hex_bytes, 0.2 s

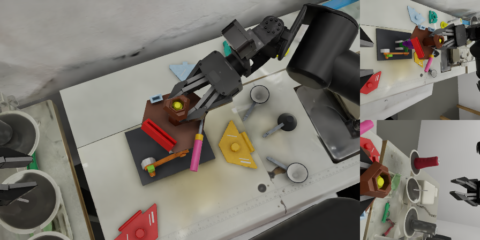R 0 561 228, -78 32 -54, -58 -4 82, 33. L -229 465 87, 68 70 22, 31 0 -95, 32. Camera 799, 0 94 35, 100 0 0

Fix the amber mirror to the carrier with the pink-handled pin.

7DE807815800800800FFF800800800800800800AFD
